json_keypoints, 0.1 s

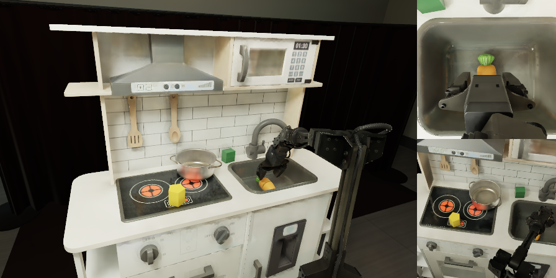R 350 -122 3, 39 -2 -92, -4 -100 0, 50. Camera -206 335 403, 84 -38 -39, -39 -92 4
{"arm": {"points": [302.9, -119.7, 113.7, 350.8, -86.9, 3.0, 348.3, -156.8, 3.3]}}

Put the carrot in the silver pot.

{"arm": {"points": [302.8, -119.7, 112.4, 350.5, -86.2, 1.6, 347.9, -157.3, 1.8]}}
